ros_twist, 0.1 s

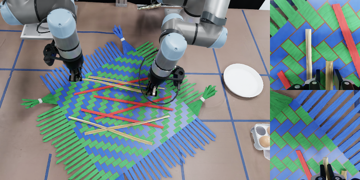R 390 -170 58, 0 0 -100, -100 9 0, 7. L 423 128 17, -1 -14 -99, 99 -10 0, 24. Camera 870 14 802, -50 6 -87, 1 100 6

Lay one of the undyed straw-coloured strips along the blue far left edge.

right_twist: {linear: {x: 0.004, y: 0.001, z: 0.002}, angular: {x: 0.00, y: 0.00, z: 0.00}}
right_gripper: {position: 0.000}
left_twist: {linear: {x: 0.000, y: 0.000, z: 0.000}, angular: {x: 0.00, y: 0.00, z: 0.00}}
left_gripper: {position: 0.000}
